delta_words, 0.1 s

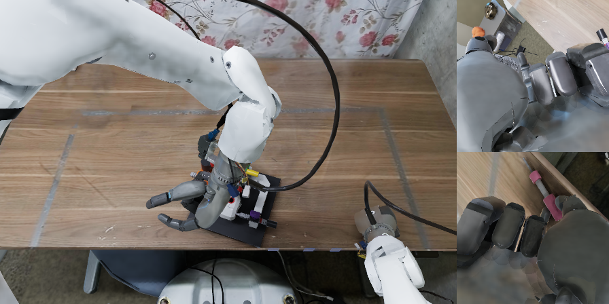R 376 856 291, 48 87 -5, -24 7 -97, 13, tips -47 -143 236, -47 -164 236, -18 -133 140, 0 -134 138, 15 -145 126. L -135 591 257, -94 29 15, 29 96 -4, 39, tips -64 140 220, -65 188 221, -27 150 121, -12 153 121, 8 162 108. Camera 866, 0 84 55, 100 0 0

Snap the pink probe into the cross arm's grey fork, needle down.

R up 7 tipaway 0 close 13l500500500 L right 0 tipaway 0 open 2t500500500i500499500m500500500r500500500
